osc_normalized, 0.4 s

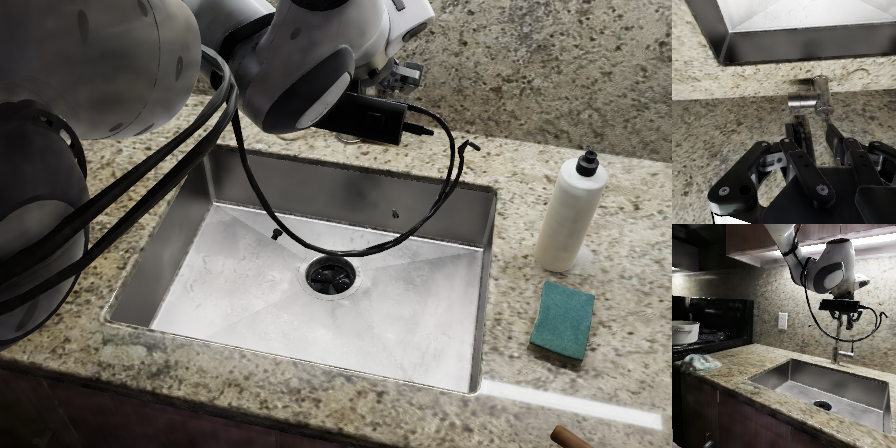R 675 -198 246, 61 -7 -79, 12 99 0, 43. Camera -85 -303 807, 66 14 -74, 21 -98 0

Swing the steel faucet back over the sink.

[-0.348, 0.041, 0.152, 0.019, 0.115, -0.158, -1.00]
